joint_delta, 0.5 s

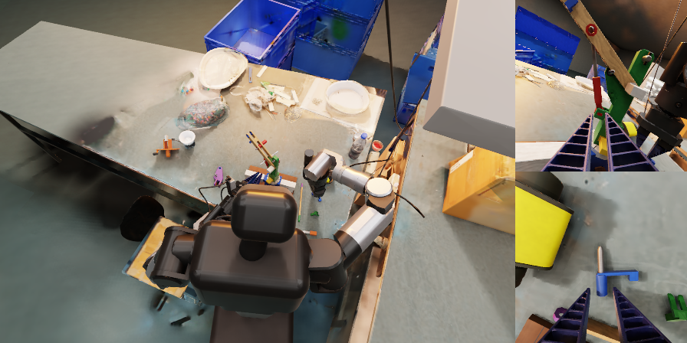R joints -83 -64 86 -95 -83 70 31, 406 -259 22, 8 -17 -98, -93 -38 -1, 31. L joints -2 26 -35 -109 37 -15 85, 413 6 148, 80 -56 22, -59 -68 44, 18. Camera -172 -22 1221, 49 3 -87, 8 -100 1

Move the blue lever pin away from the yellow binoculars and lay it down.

R506504503506504494499497 L500500500500500500500499
